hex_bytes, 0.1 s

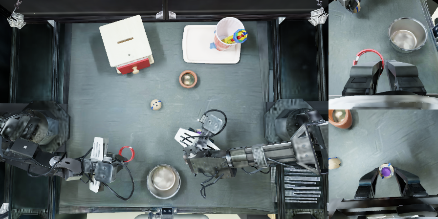R 113 801 -31, 19 92 33, 87 0 -49, 39. L -135 705 -113, 71 70 -7, -9 -1 -100, 3. Camera 849, -1 100 8, 100 1 0

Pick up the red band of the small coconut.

7D07497EC7D3802873FFF800800800800800800FFF
